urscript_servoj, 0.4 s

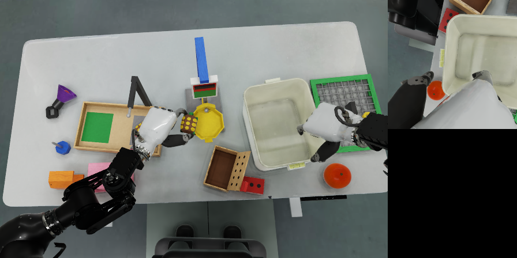R joints 122 -62 -51 105 -91 12 14, 341 -262 132, -18 9 -98, 95 28 -15, 60, tips 42 84 228, 50 164 224, 11 109 168, -6 123 161, -22 138 155. L joints -28 25 -32 -100 115 2 31, 416 60 52, 28 -64 -71, 96 26 14, 52, tips -45 86 231, -54 157 229, -16 105 170, 1 120 164, 17 134 159. Camera 160 -10 869, 29 5 -96, 1 -100 -5
servoj([2.1311, -1.0801, -0.8901, 1.8379, -1.5868, 0.2031, 0.2508]) # right
rq_move(93) # right
set_thumb([0.042, 0.084, 0.228]) # right
set_index([0.050, 0.164, 0.224]) # right
set_middle([0.011, 0.109, 0.168]) # right
set_ring([-0.006, 0.123, 0.161]) # right
set_little([-0.022, 0.138, 0.155]) # right
servoj([-0.4947, 0.4384, -0.5545, -1.7444, 2.0124, 0.0403, 0.5457]) # left
rq_move(114) # left
set_thumb([-0.045, 0.086, 0.231]) # left
set_index([-0.054, 0.157, 0.229]) # left
set_middle([-0.016, 0.105, 0.170]) # left
set_ring([0.001, 0.120, 0.164]) # left
set_little([0.017, 0.134, 0.159]) # left

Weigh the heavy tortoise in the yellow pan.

rq_move(94) # right
set_thumb([0.041, 0.083, 0.228]) # right
servoj([-0.5148, 0.3424, -0.5836, -1.7111, 2.0595, -0.0411, 0.5688]) # left
rq_move(149) # left
